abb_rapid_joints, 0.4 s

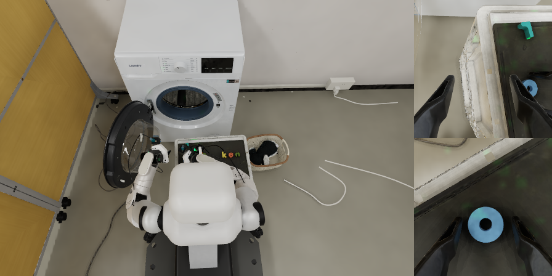R joints -45 -3 76 36 56 5 40, 329 73 477, 27 52 -81, 89 -46 0, 38. L joints -17 32 -20 -4 -49 18 66, 344 171 563, 64 -25 -73, -10 -96 24, 40. Camera -132 -11 1608, 46 -2 -89, -3 -100 1
T_ROB_R: MoveAbsJ [-44.6,-3.2,76.1,36.1,55.7,5.1,40.3], vmax, fine, tool0;
T_ROB_R: g_MoveTo 38.1;
T_ROB_L: MoveAbsJ [-17.0,31.5,-19.9,-3.6,-48.6,18.1,65.6], vmax, fine, tool0;
T_ROB_L: g_MoveTo 40.2;

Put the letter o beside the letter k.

T_ROB_R: MoveAbsJ [-44.5,-3.1,76.1,36.2,55.7,5.0,40.3], vmax, fine, tool0;
T_ROB_R: g_MoveTo 19.3;
